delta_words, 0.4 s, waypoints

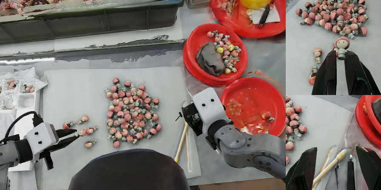R 128 587 156, -29 67 68, 89 -7 45, 49. L -169 603 84, 75 55 36, 42 3 -91, 10. Camera 675, 0 95 30, 100 0 0

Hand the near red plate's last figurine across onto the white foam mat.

R left 2 down 8 near 5 cw 7 open 1 L left 22 down 10 near 7 tipnear 2 ccw 2 tipleft 1 close 10
